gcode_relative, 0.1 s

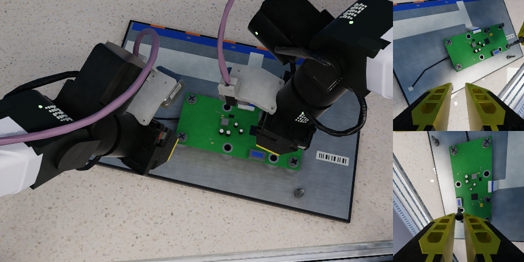R 210 -103 104, -4 24 -97, 90 -41 -14, 13. L 223 56 87, 24 -47 -85, -63 -74 23, 22. Camera -19 31 711, 37 -5 -93, -8 -100 2

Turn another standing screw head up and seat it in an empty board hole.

T1 G91 G1 X-0.8 Y-0.1 Z-2.5 A-1.5 B-1.0 C0.9 S0.0
T2 G91 G1 X-0.7 Y-0.2 Z-2.0 A1.2 B-0.7 C-0.3 S22.3
